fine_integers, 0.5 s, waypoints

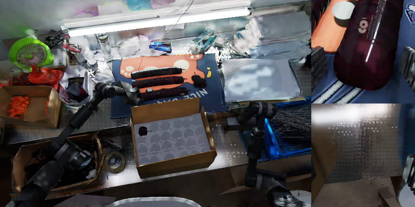R 476 -436 173, 0 0 -100, -1 -100 0, 80. L 714 80 175, 24 -63 -74, -90 -42 7, 67. Camera 53 -19 1314, 47 0 -88, -2 -100 -2
47615,-43562,17264,31415,-134,-26,8000,71402,8043,17456,21991,-13591,7896,6732

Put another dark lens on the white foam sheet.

47615,-43562,17264,31412,-123,-43,8000,71396,7976,16750,21974,-13580,7877,6521
